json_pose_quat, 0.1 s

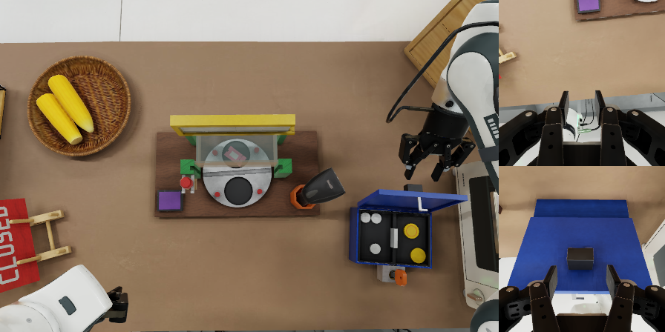R 549 -361 169, -72 7 -69, -8 -100 -2, 57. L 342 264 303, 0 0 -100, -11 -99 0, 35. Camera 484 11 870, 13 1 -99, -1 -100 -1
{"right": {"position": [0.549, -0.361, 0.169], "rotation": [0.025, -0.917, 0.035, 0.396], "gripper": 0.057}, "left": {"position": [0.342, 0.264, 0.303], "rotation": [0.002, -0.999, 0.053, 0.000], "gripper": 0.035}}

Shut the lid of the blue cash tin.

{"right": {"position": [0.539, -0.359, 0.160], "rotation": [0.030, -0.911, 0.033, 0.410]}}
